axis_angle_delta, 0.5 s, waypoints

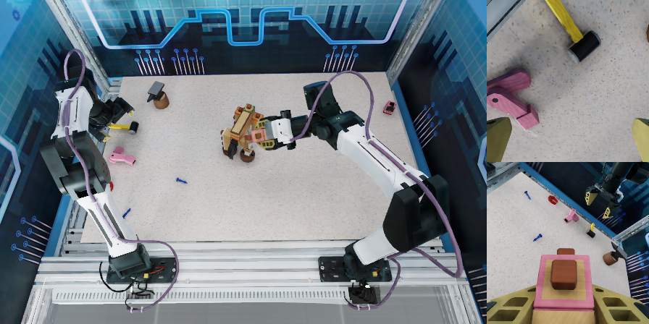R 299 -35 258, 6 92 -38, 81 18 57, 31. L 438 419 129, 27 -8 -96, 69 -67 25, 92. Camera -165 -2 933, 49 1 -87, -1 -100 -2

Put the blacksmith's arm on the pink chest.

right position: 0.0 0.0 -0.3; rotation: -0.71 0.66 0.25 0.6; gripper: 1.7
left position: -4.1 4.3 -4.3; rotation: 0.02 0.63 0.78 26.5; gripper: 9.3
